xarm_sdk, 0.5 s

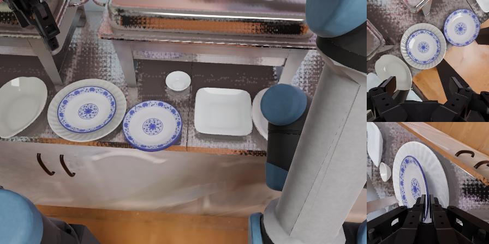R 344 -324 50, 36 -62 -70, -35 61 -71, 7. L 332 304 303, 1 1 -100, -65 -76 -2, 85. Camera -118 7 714, 55 3 -83, 7 -100 1
right.set_servo_cartesian([343.6, -324.4, 49.8, -134.7, 0.2, -150.1])
right.set_gripper_position(67)
left.set_servo_cartesian([331.9, 304.2, 302.7, -179.0, -0.1, -40.3])
left.set_gripper_position(849)

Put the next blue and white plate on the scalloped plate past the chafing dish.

right.set_servo_cartesian([342.5, -323.0, 45.4, -136.0, 0.1, -150.1])
right.set_gripper_position(2)
left.set_servo_cartesian([331.9, 304.2, 302.6, -179.0, -0.1, -40.3])
